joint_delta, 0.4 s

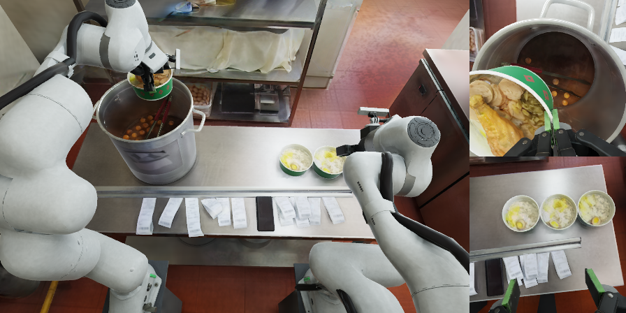R joints -2 -64 -7 -162 -5 125 -6, 343 -403 395, 46 -1 -89, 3 -100 3, 87. L joints -20 -11 11 -107 7 107 69, 547 290 471, 20 5 -98, -96 -20 -21, 4. Camera -189 -2 1129, 57 -1 -82, 2 -100 2

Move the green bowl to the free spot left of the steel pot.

L527485540484493514564496
